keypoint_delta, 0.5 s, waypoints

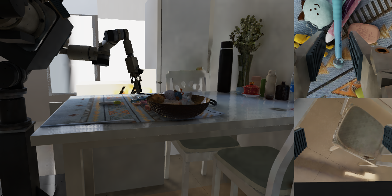R -164 -124 449, 55 83 12, 63 -32 -71, 76. L -46 138 1047, 23 97 -8, -30 0 -95, 25. Camera 214, 0 17 99, 100 0 0

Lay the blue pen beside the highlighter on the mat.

L509544496502499505500499496
